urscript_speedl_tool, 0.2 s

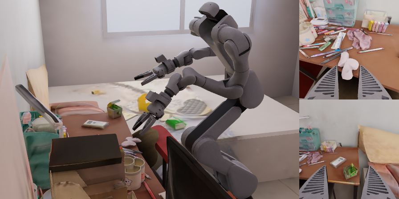R -64 623 2038, -87 36 -33, -35 2 94, 119. L -58 769 1643, -62 67 -41, -55 0 84, 61. Camera 835, 0 34 94, 100 0 0

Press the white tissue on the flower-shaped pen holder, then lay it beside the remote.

speedl(in_tool([0.000, 0.000, 0.000, 0.00, 0.00, 0.00]), a=5) # right
rq_move(2) # right
speedl(in_tool([-0.016, 0.007, 0.002, 0.03, 0.01, -0.01]), a=5) # left
rq_move(122) # left
